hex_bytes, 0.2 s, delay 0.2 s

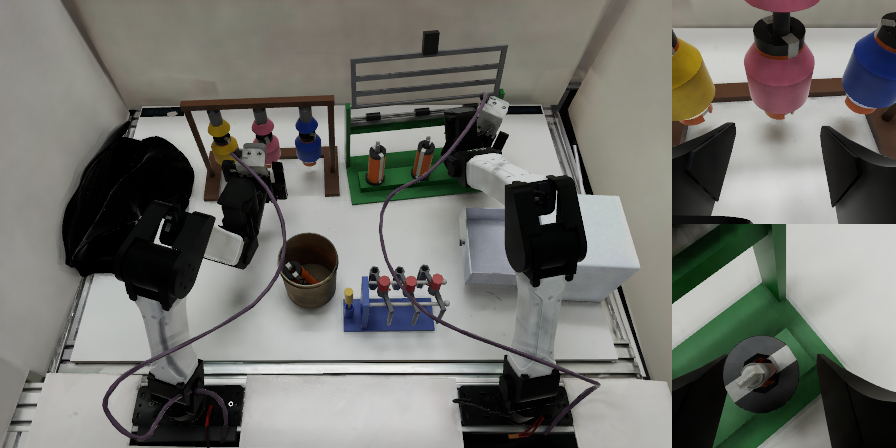R 307 869 725, 46 50 73, 85 0 -53, 68. L -178 849 666, 7 8 99, 100 -1 -7, 73. Camera 954, -1 85 52, 100 2 0

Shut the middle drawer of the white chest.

8037FC7FD80080080030E800800800800800800205
